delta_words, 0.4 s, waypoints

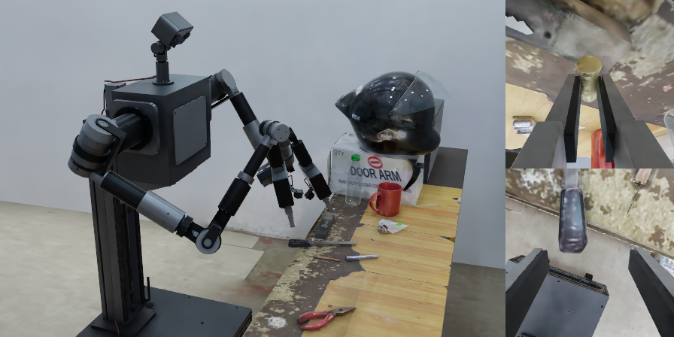R 116 759 1631, 25 97 0, 1 -1 -100, 45. L 256 802 1818, 46 89 7, -16 1 99, 9. Base. Camera 857, 0 34 94, 100 0 0

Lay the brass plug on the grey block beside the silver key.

R tipaway 0 close 2 L left 1 down 3 near 1 tipaway 0 close 9
